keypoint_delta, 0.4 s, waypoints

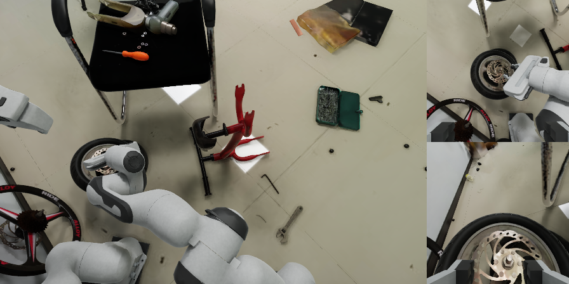R -439 890 310, -65 68 33, 72 42 56, 43. L -502 550 271, 0 100 0, 98 0 -19, 78. Camera 1166, 0 92 38, 100 0 0

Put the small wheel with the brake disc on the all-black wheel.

R517478492498500496504504500 L500500499500500502500500502
